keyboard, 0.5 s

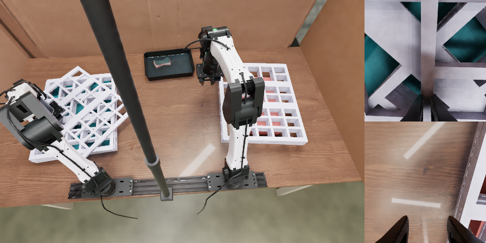R 101 689 551, -1 100 5, 100 0 8, 38. L -553 799 418, -4 100 4, 61 -1 79, 8. Camera 873, -1 88 47, 100 1 0

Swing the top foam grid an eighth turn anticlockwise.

R> a45 w3 q1 L> z32
